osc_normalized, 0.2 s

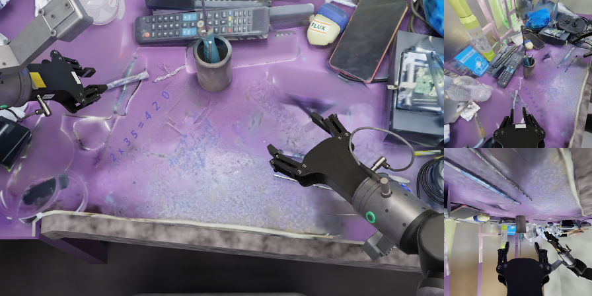R 393 -104 134, 69 52 -50, -60 80 0, 69. L 494 190 98, 38 -49 -79, -85 -52 -9, 24. Camera 151 9 851, 30 -1 -95, -1 -100 1

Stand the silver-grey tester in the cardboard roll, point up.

[0.000, 0.000, 0.000, 0.000, 0.000, 0.000, -1.00, 0.002, 0.051, -0.030, 0.056, 0.057, -0.040, 0.30]
